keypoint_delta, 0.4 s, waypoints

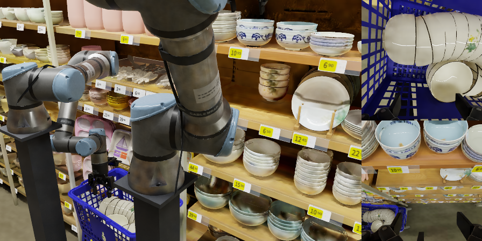R 199 70 1020, 27 89 37, 80 1 -60, 88. L -372 924 1311, 5 97 -24, 86 -16 -48, 88. Camera 485, 0 38 93, 100 0 0

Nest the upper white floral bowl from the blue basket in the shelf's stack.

L497523473498501499498499499
